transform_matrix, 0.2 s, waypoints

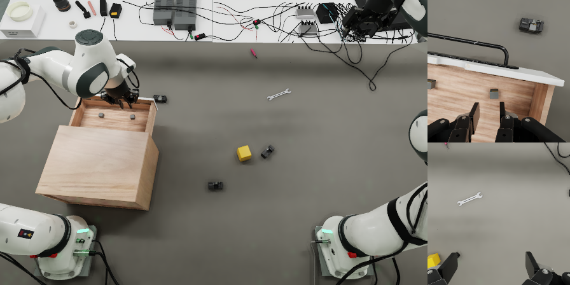R 611 -509 429, -3 3 -100, 4 -100 -3, 89. L 465 316 214, 1 3 -100, 10 -99 -3, 30. Camera -54 -17 1074, 39 -1 -92, 0 -100 1
right matrix: 0.999 0.043 -0.032 0.611 0.044 -0.999 0.031 -0.509 -0.030 -0.033 -0.999 0.429; gripper: 0.089
left matrix: 0.995 0.100 0.006 0.465 0.100 -0.995 0.030 0.316 0.009 -0.029 -1.000 0.214; gripper: 0.030

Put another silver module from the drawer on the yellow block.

left matrix: 0.993 0.115 -0.002 0.455 0.115 -0.993 -0.005 0.312 -0.002 0.004 -1.000 0.197; gripper: 0.031
